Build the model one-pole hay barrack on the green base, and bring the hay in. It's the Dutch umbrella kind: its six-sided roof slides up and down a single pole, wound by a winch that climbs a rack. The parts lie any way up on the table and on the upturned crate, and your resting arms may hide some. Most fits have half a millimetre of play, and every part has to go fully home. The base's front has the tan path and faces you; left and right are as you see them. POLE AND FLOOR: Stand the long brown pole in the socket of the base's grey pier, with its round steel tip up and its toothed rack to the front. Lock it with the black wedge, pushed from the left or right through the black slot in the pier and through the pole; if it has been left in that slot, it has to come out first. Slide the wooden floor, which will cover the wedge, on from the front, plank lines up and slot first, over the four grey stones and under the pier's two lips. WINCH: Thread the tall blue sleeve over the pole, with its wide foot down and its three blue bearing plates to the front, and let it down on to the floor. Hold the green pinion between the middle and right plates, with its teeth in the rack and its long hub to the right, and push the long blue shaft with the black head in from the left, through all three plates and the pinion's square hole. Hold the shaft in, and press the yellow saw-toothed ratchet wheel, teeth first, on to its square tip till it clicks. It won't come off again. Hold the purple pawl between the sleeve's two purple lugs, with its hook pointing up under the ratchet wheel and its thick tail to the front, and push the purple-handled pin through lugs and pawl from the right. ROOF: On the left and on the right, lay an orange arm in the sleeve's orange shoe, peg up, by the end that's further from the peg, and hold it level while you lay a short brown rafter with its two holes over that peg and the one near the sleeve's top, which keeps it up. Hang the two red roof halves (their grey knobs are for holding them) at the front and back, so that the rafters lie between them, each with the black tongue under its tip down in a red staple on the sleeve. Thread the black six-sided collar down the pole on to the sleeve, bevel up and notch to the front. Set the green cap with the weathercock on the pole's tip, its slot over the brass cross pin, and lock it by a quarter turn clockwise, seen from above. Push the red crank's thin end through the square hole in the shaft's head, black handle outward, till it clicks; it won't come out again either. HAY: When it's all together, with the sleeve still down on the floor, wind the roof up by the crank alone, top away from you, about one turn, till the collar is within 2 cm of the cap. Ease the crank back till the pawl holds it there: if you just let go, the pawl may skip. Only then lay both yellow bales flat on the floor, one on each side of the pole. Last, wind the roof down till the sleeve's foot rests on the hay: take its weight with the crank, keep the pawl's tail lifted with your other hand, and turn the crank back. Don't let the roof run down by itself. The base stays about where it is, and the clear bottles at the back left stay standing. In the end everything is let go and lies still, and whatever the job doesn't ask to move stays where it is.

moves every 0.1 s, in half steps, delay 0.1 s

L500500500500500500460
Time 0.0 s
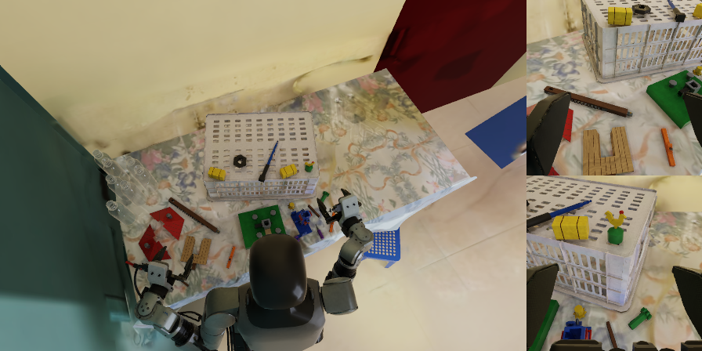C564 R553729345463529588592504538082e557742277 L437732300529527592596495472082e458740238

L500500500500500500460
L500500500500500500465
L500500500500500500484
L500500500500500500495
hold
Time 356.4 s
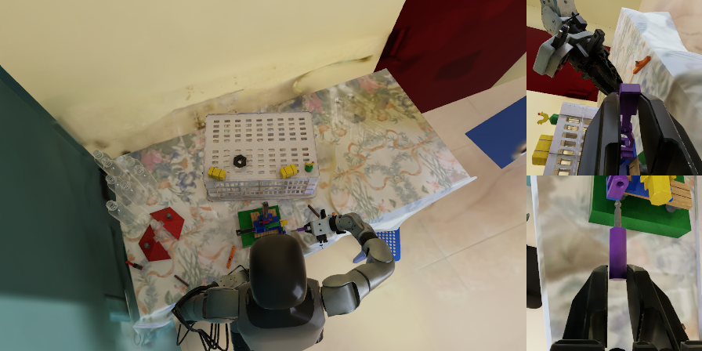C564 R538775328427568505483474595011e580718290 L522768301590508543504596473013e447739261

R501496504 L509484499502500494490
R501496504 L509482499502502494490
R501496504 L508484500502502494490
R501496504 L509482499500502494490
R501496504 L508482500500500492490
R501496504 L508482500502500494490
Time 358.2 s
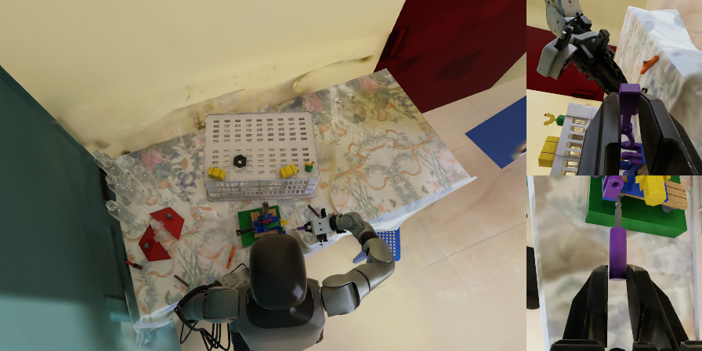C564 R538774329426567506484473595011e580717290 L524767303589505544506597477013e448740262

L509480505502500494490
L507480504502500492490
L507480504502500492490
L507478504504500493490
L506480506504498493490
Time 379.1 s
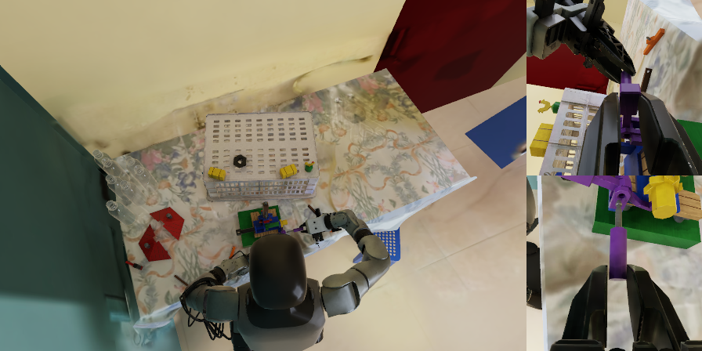C564 R534775328428569499478479595011e578719292 L521771315589504546506598480013e451741271

hold
R496496501
R496496501
R496498501
hold
hold
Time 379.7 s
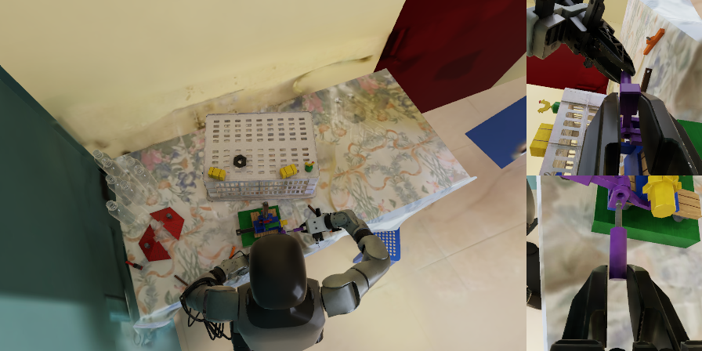C564 R534775328427569499479479595011e578719292 L521771315589504546506598480013e451741271

hold
hold
R499498502502502501490
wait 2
R503502497
R503502497502500501490
R503502497
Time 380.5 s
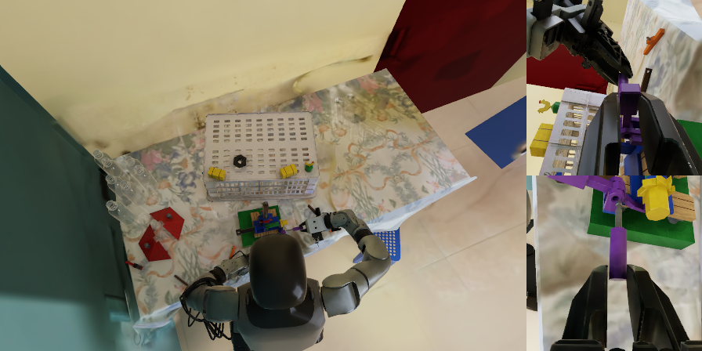C564 R534775329427568501480478595011e578718292 L521771315589504546506598480013e451741271

R503502499
R504504499
R504504499
R499502497503498499490
R497502497
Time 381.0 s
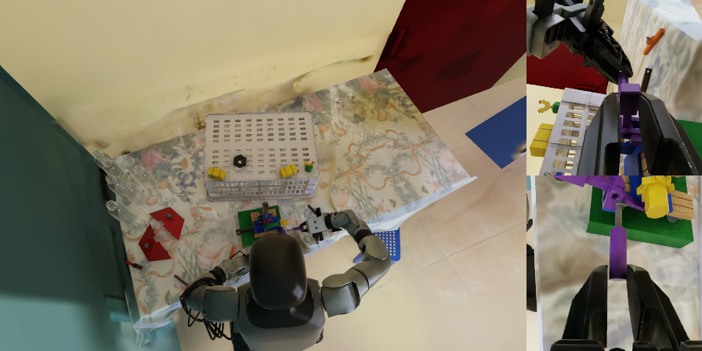C564 R534775329426568501480477595011e578718292 L521771315589504546506598480013e451741271

R494502494
R495504494
R494504494
R492504493
R488504492
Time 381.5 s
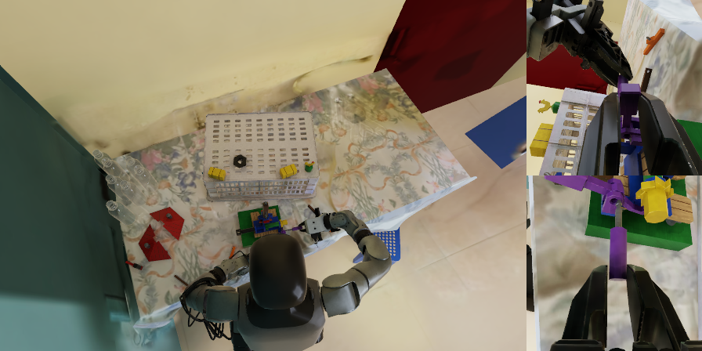C564 R533775329427568502480476595011e578718292 L521771315589504546506598480013e451741271

R484502491
R486502491
R486500491
R486500491
R486500491
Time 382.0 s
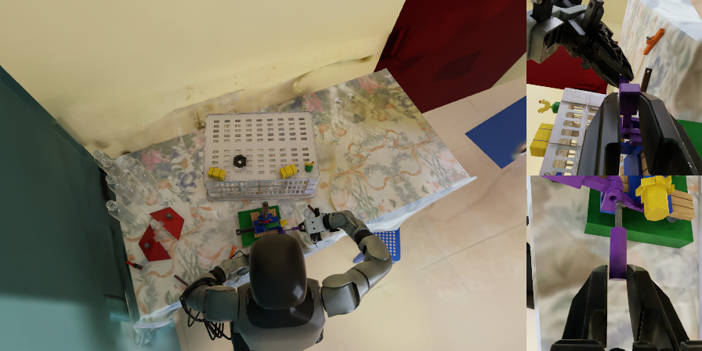C564 R533775329428569503481476595011e579718292 L521771315589504546506598480013e451741271

R486500491
R486500491
R486500491
R486500491
R486500491
R486500491
R486500491
R486500491
R488500492
R490500493
R492500493497496503490
R494498492496496505490
R494498494496496505490
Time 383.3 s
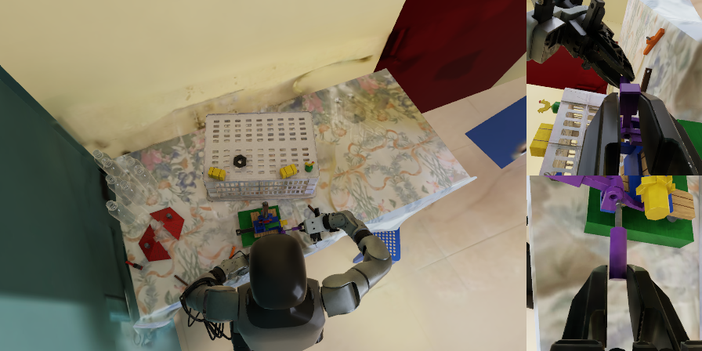C564 R533775329428569503481476595011e578718292 L521771315589504546506598480013e451741271

R495496494496496505490
R499496496496496505490
R499496497496496505490
R505498504
R513496506498500499490
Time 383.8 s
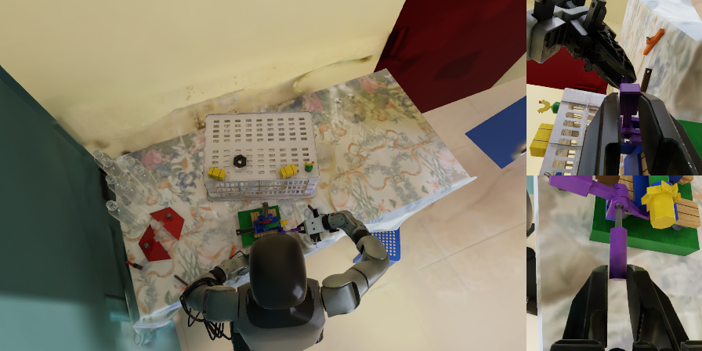C564 R532775328426567499479478595011e577719292 L521771315589504546506598480013e451741271

R513496506498500499490
R511496505
R509498505
R509496505
R507496504
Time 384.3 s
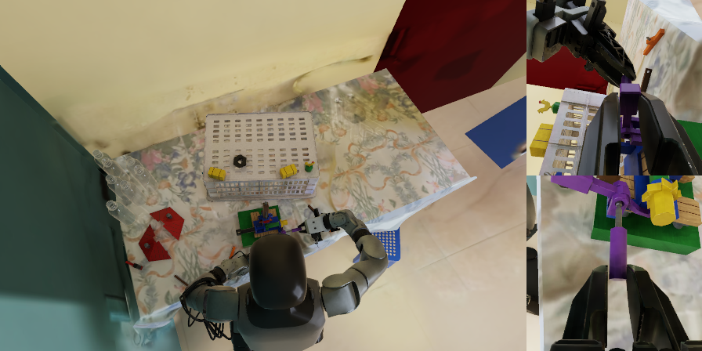C564 R532775328425567498478479595011e577720293 L521771315589504546506598480013e451741271

R507496504
R507496504
R507496504
R507496504
R507498504
R507498504
R505498504
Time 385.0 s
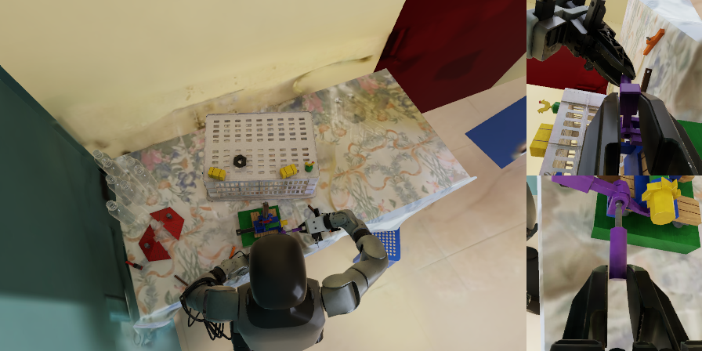C564 R533775328426567497478479595011e577719292 L521771315589504546506598480013e451741271

R505498504
R503498503
R505498504
R505498504
R503500503
R503498505
R503500503
R503500503
R503498503
R505500504509502499490
R505498504517504499490
R504500501515502498490
R504502501509500499490
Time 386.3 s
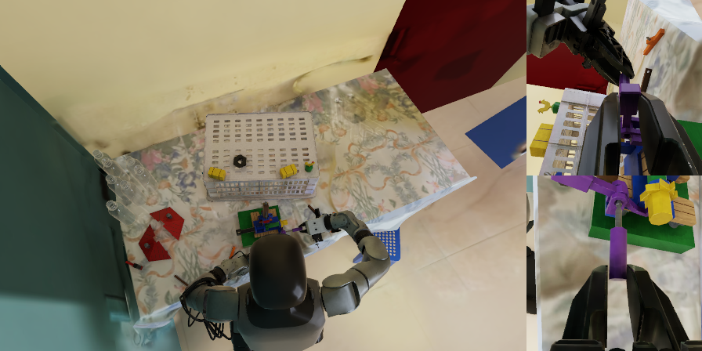C564 R533775328425567502479473594011e578719292 L521771315589504546506598480013e451741271

R501502503
R499502502
R497502501
R496502501
R490502499
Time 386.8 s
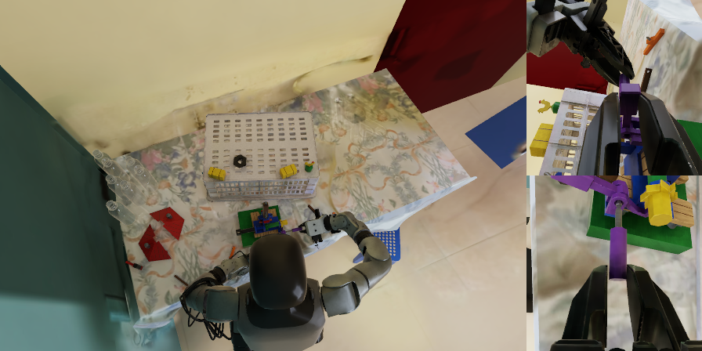C564 R533775328426567503479473594011e579719291 L521771315589504546506598480013e451741271

R486502498
R488502498
R494502498
R499504497
R499502497
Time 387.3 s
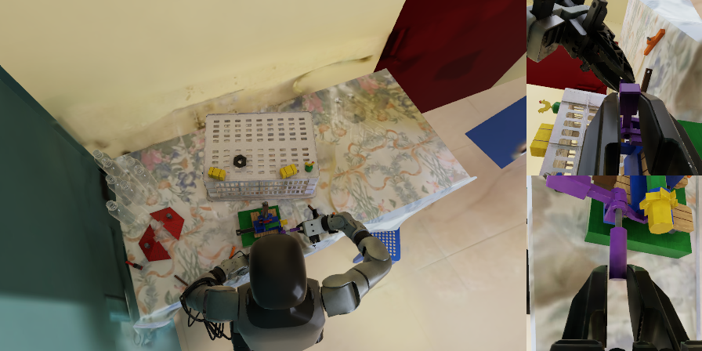C564 R531775328426567503479472594011e579719291 L521771315589504546506598480013e451741271

R501502496
R501502496
R501500496
hold
R501498498
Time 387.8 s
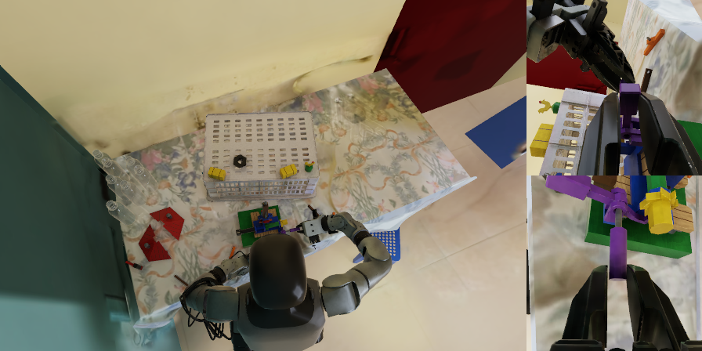C564 R531775328426567504479472594011e579719291 L521771315589504545506598480013e451741271

hold
R500500500
R501502498
hold
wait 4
R499502497499500497490
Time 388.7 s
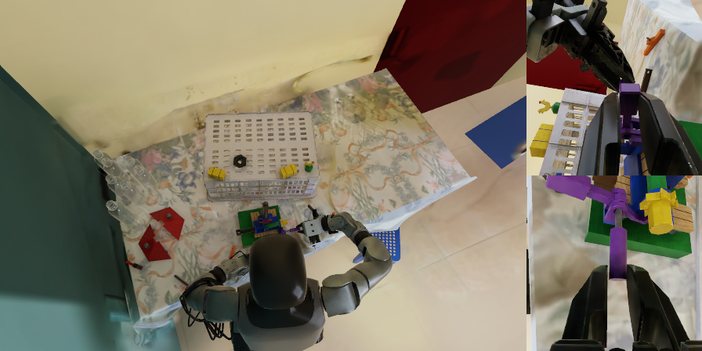C564 R531775328426567504479472594011e579718291 L521771315589504545506598480013e451741271

R497502497497500497490
R494502498495500496490
R494500498494498498490
R496500501494500498490
R496500501492500498490
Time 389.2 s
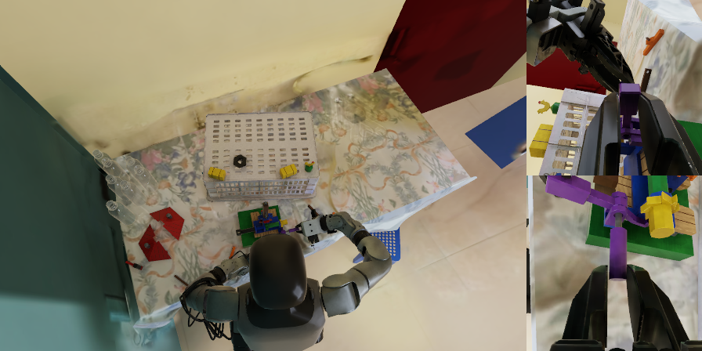C564 R530775328427568502478474594011e578718292 L521771315589504545506598480013e451741271

R496498501492500498490
R496498501494500498490
hold
hold
hold
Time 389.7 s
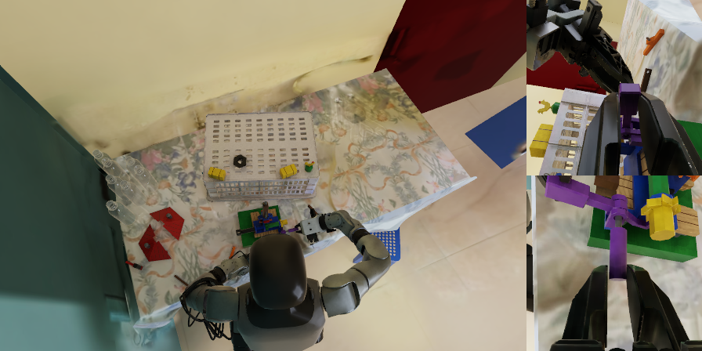C564 R529775328427569500478477595011e578718292 L521771315589504545506598480013e451741271

hold
hold
hold
hold
R494498500
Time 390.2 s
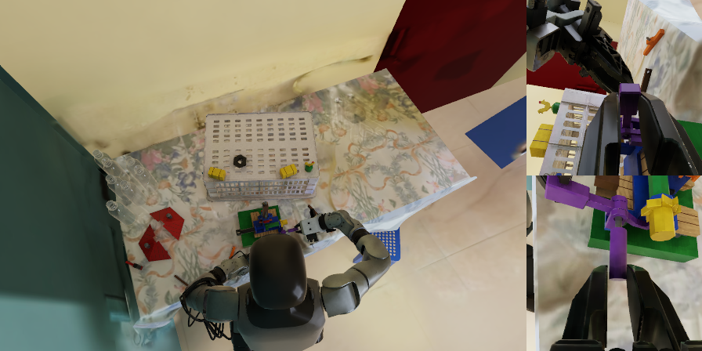C564 R529775328428569499478478595011e578718292 L521771315589504545506598480013e451741271

R490498499498500499490
R487498496
R485498495498498499490
R485498493
R485496493498498499490
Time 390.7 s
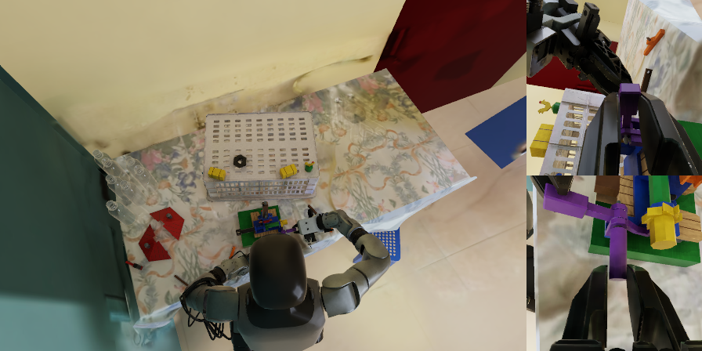C564 R527774327428570498477479595011e578718293 L521771315589504545506598480013e451741271

R489496495
R491496495
R490496497
R490496497
R491496495
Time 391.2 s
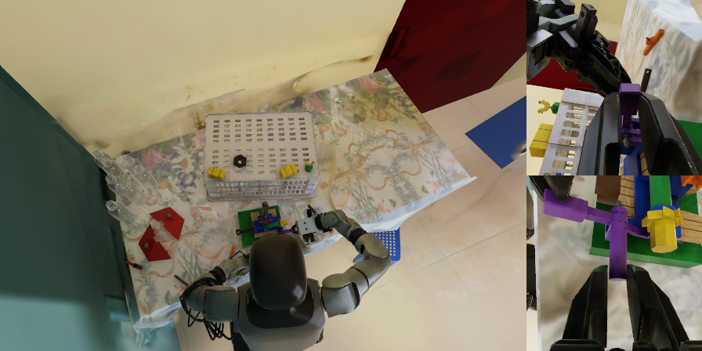C564 R527775327429571498477481595011e578718293 L521771315589504545506598480013e451741271

R490496497
R490496497
R490496497
R490496497
R490496497
R490496497
R492496498
R493496496
R492496498 L500500500500500500514
R492496498 L499500502500500500507
R492498498
R496498501
R496498501
R496498501
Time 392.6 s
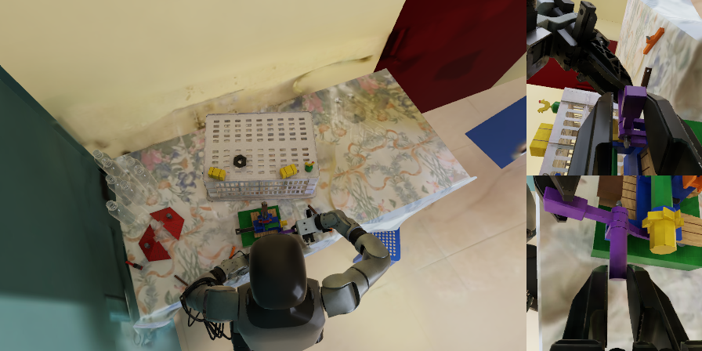C564 R526774326429570497477481595011e578718293 L521771315589504546506598480020e451741271

R496498501
R496498501
R496498501
R496498501
R496498501
R496498501
R496498499
R496496501
R496496501
R496498501
R496498501
R496498501
R496498501
R496498501
R496496501501498503519
R496498501501498503519
R501500503500502500514
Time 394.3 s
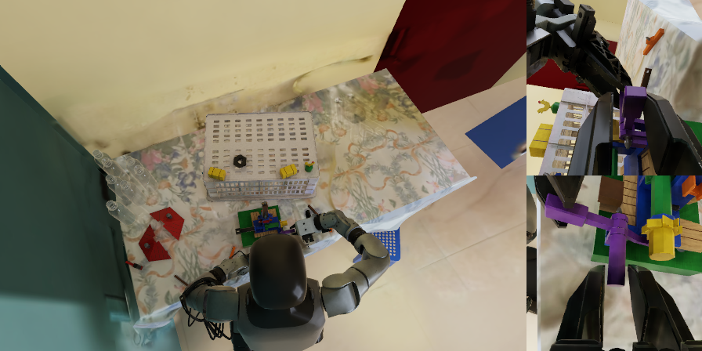C564 R523773325426567495474479594027e577718293 L521771315589504545506598480020e451741271

R519508508498506493500
R520508508498506493500
R521508507499506491500
R520508508500506492500
R519508508500506494500
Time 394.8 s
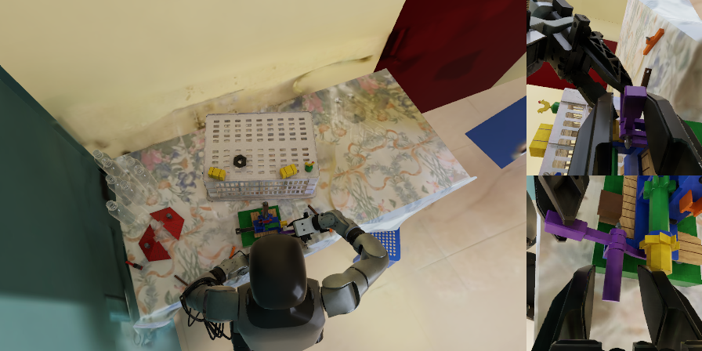C564 R523773325426567495474479594029e577718293 L521771315589504545506598480020e451741271

R522508509500506492500
R523508507499506491500
R521508507499506491500
R521510507499506491500
R523508507500506492500
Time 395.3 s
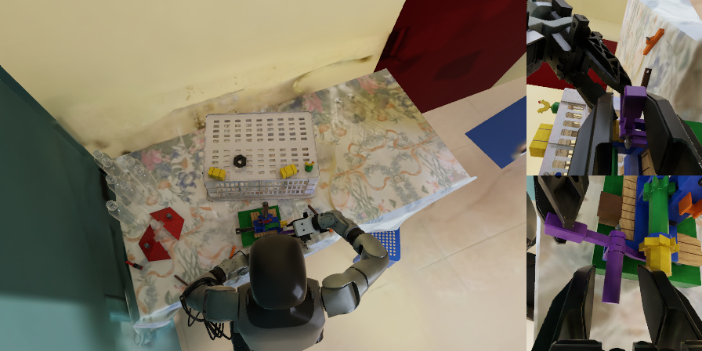C564 R522773325426567495475479594029e577718293 L521771315589504545506598480020e451741271

R522508509500506494500
R523508507500506494500
R521510507499506491500
R521510507499504491500
R523510507499506491500
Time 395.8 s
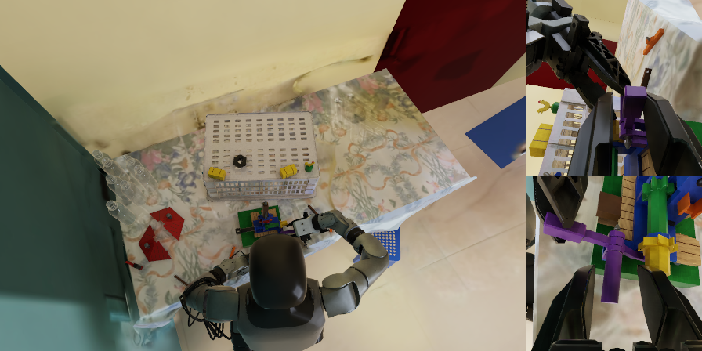C564 R522773325426567495475479594029e577718293 L521771315589504545506598480020e451741271

R523510507499506491500
R521508507500506494500
R521508507500506494500
R524496505500504494500 L495498490
R528486504499506491500 L488498479
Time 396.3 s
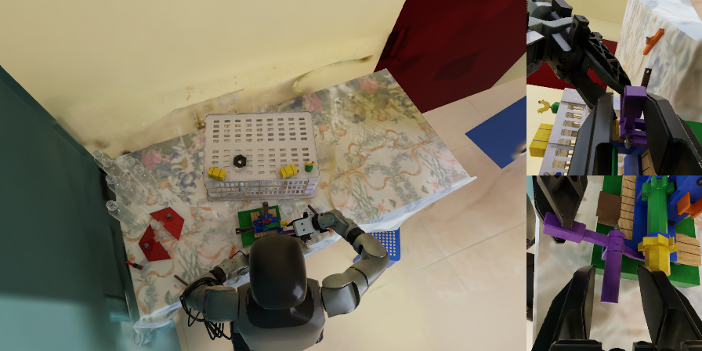C564 R523773326426567495475478594029e578718293 L521771315589505546505598480020e451741270

R526480504499506491500 L487494475
R525480506498510493500 L487492475502500501500
R527482508497512495500 L482492476501500504500
R529482507495514494500 L480494475500500506500
R529484507495514494500 L480494475498498506500
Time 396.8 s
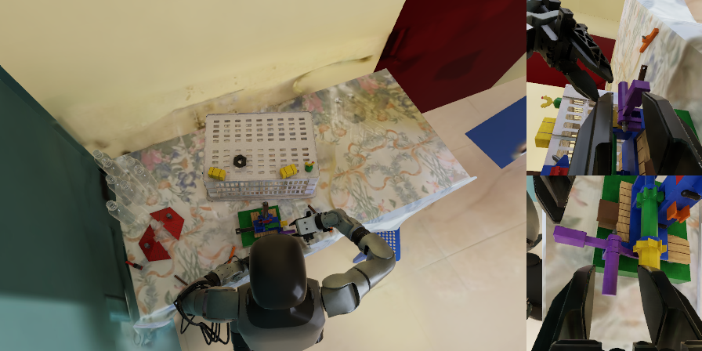C564 R525767325426567496477480595029e580714292 L516771310588507547503598479020e447739267

R527488506495514494500 L485494481
R529496507495516494500 L481496488498498508500
R533502508494520494500 L476498490498496514500
R534504511494524494500 L471500491495494517500
R534504511493526496500 L472496496495492515500
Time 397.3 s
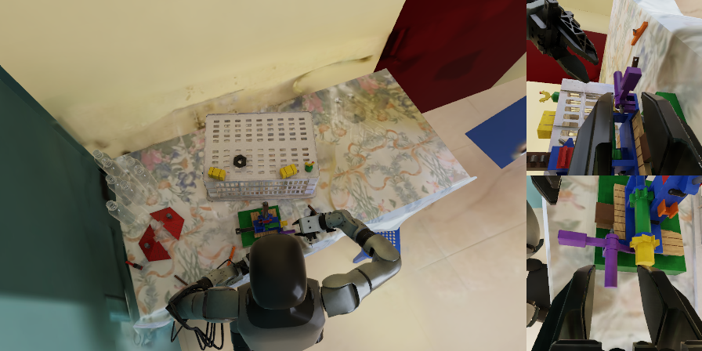C564 R527765325425566500485483597029e583711290 L510771308586516549495597477020e442735263

R534504511493524496500 L474496496496494513500
R532504510493524496500 L472498496496494513500
R532504512494524494500 L471500493495494515500
R532506510492524493500 L469500492495494517500
R534506511492524493500 L469500492495494517500
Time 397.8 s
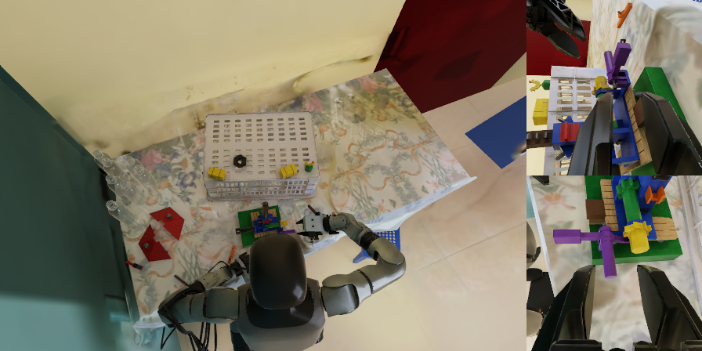C564 R530764326424565507499488599029e585710287 L503771307581528552484595473020e437730260

R535508509494524494500 L473500494495494515500
R533508508494524494500 L473502492495494515508
R531508508494524494500 L471502491495494515508
R531506508492524493500 L469502491495494517500
R534508506492524493500 L469502492495496517500
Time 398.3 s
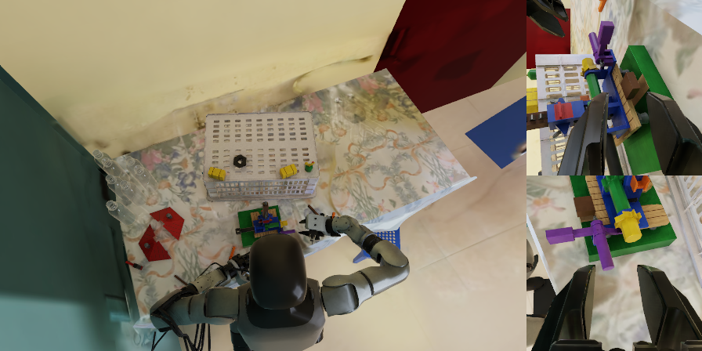C564 R532764326425565515513493599029e586708285 L496771306574540554474591469027e434724258

R532508506494522494500 L473502492495496515500
R532510506494522494500 L471504491495496517500
R531508508494524494500 L470504489495496517500
R532510506492524493500 L468504488494496519500
R530510505492524493500 L470504489494496519500
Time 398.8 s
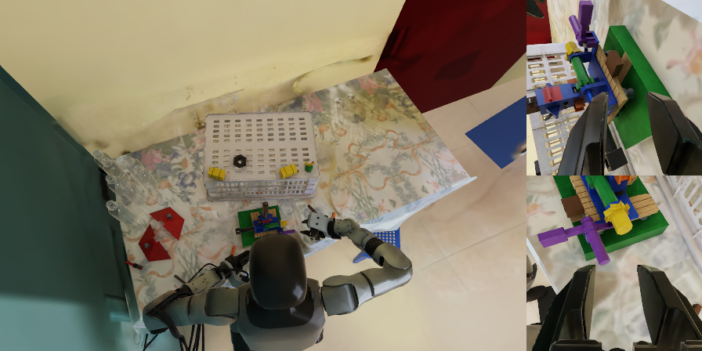C564 R534764327427564522527498596029e587707284 L488772305566551555462586466027e431718257

R530510503492522493500 L476504490495496515500
R530510503492522493500 L474506490495496515500
R530512503492522493500 L470508489493496517500
R529512503492524493500 L468508488493496521500
R529512503492524491500 L468506488494496519500
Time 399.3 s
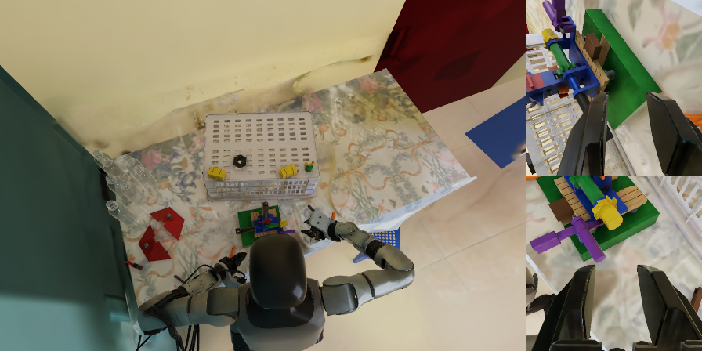C564 R535765327429564530541503591029e588706282 L482773303557561555452579461027e429712256

R527512500494520492500 L474506488495498515500
R527512500492518491500 L474506490495498517500
R529514501492520491500 L472508489495496517500
R530514499492522491500 L466508487494496519500
R528514498492524493500 L467508486494496519500
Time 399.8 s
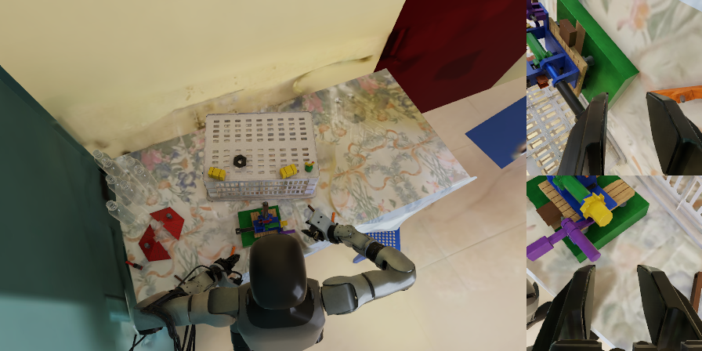C564 R536765328434565536553507585029e588706281 L476774301547570554444571457027e429708257

R526514498492520491500 L473506487495496517500
R525514499492518491500 L473506487495496517500
R526514498492520491500 L470508489494496519500
R526516496492522491500 L466508487494496519500
R525516495492520491500 L466508487494496519500
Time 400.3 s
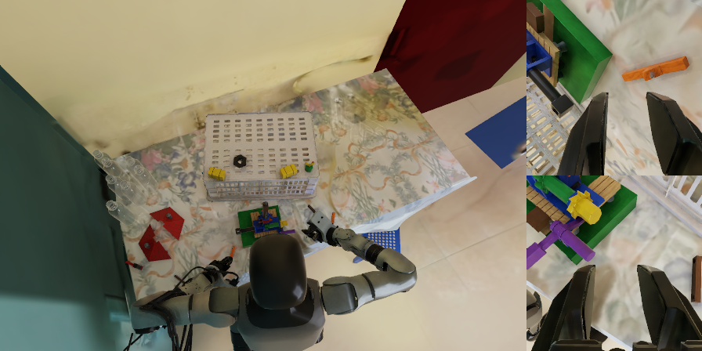C564 R537766328439567543564511576029e589706281 L469775300536577552438561452027e428704257

R524514497492518491500 L468506488495496517500
R524516497492518491500 L470506489495496517500
R523516494492520491500 L469508486495494517500
R523516494492520493500 L467508486494494519500
R521516494492520493500 L465508483494494519500
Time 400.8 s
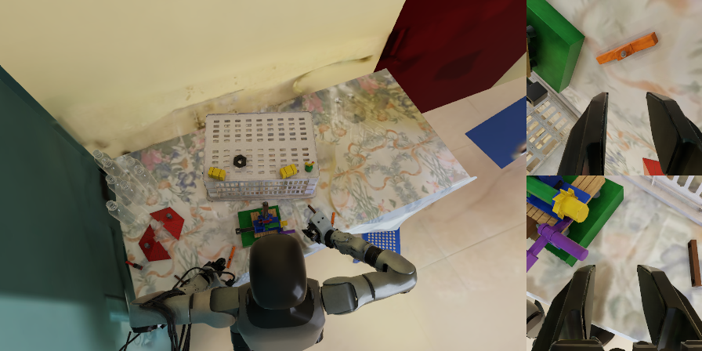C564 R538768328445568548574513566029e589706280 L462776298523583551433552446027e428702258

R521516494492518493500 L467508484494496519500
R521516492492518491500 L466508481493494517500
R523516493492518491500 L466508481493494517500
R523516494492518491500 L465508479492492519500
R523516494492518491500 L467508479492492519500
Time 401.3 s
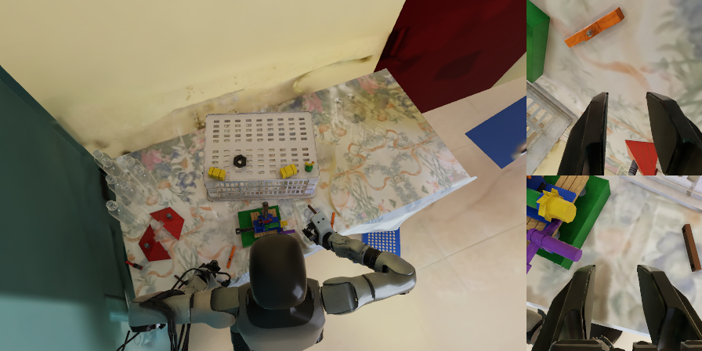C564 R539769328453570553583515554029e588708280 L454778296509587549431541441027e428701258

R523516493492516491500 L468506482493494517500
R523516493490518491500 L467506479493494517500
R525514493490518491500 L465506477492492519500
R525514493492518491500 L465506477492492519500
R525514495493518489500 L467506479493490517500
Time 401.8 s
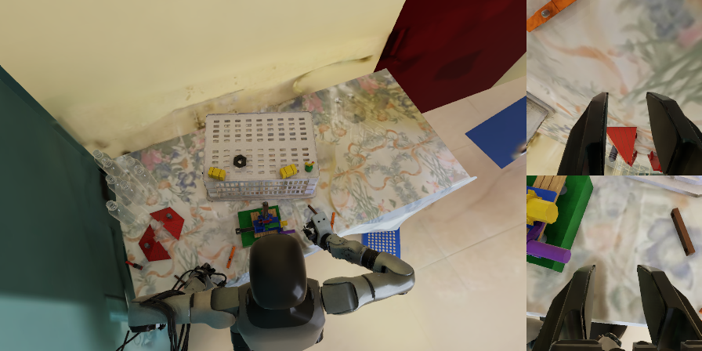C564 R540770328462573556590516541029e588709280 L447778294495589546431530435027e428700257

R525514495495516490500 L469506478491492514500
R526514496493516489500 L468506475491490516500
R528514496492518491500 L466506475490490518500
R531514495492518491500 L464506474492490519500
R531514495495518490500 L464506474492490519500
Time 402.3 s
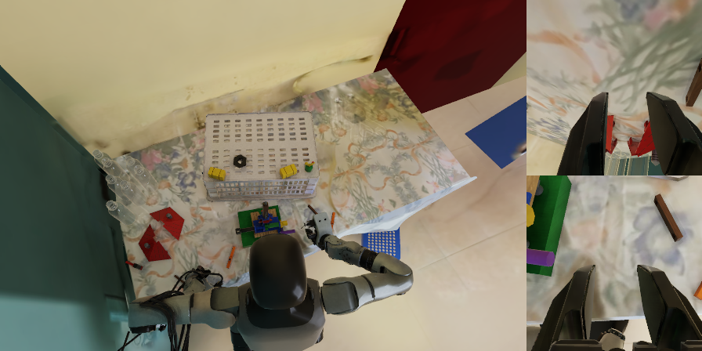C564 R543772328471576558595516528029e588711279 L441779291482590541434520428027e428701257

R528512496495516490500 L468506475493492517500
R531514495493518489500 L470506474493490515500
R537514495493518489500 L467506471491488516500
R539516495493520489500 L466506468490488518500
R541516496493522489500 L466504468490488518500
